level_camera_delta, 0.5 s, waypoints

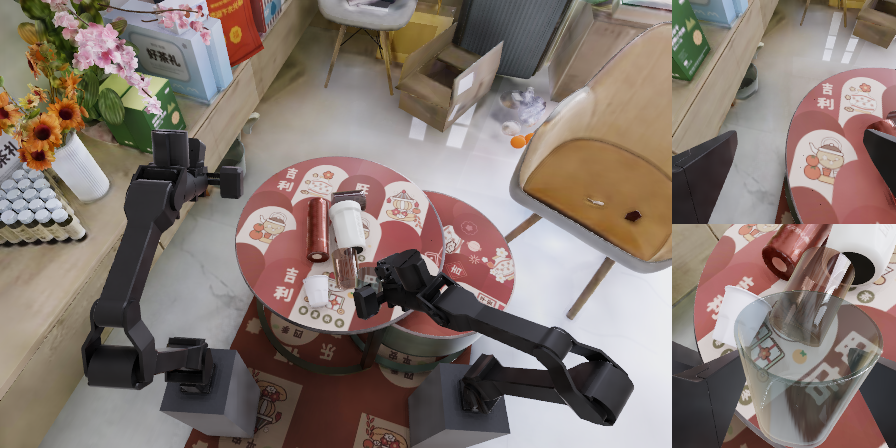R 100 844 404, -57 67 47, 79 29 54, 61. L -259 651 571, 6 63 77, 100 -1 -7, 86. Camera 938, 2 82 57, 100 -3 0

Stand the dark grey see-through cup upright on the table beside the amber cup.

R459515468555477505459 L500500500500500500500
